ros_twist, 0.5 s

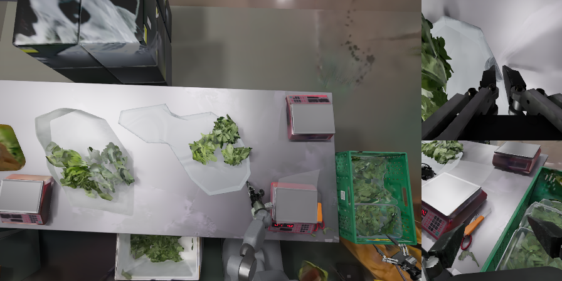R 300 -575 306, 73 39 -56, 48 -88 3, 88. L 650 72 18, 72 13 -69, -68 -12 -73, 12. Camera 780 316 1458, 13 -1 -99, -9 -100 0

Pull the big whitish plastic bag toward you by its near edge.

right_twist: {linear: {x: 0.000, y: 0.000, z: 0.000}, angular: {x: 0.00, y: 0.00, z: 0.00}}
right_gripper: {position: 0.088}
left_twist: {linear: {x: 0.000, y: -0.001, z: 0.000}, angular: {x: 0.00, y: 0.00, z: 0.00}}
left_gripper: {position: 0.027}
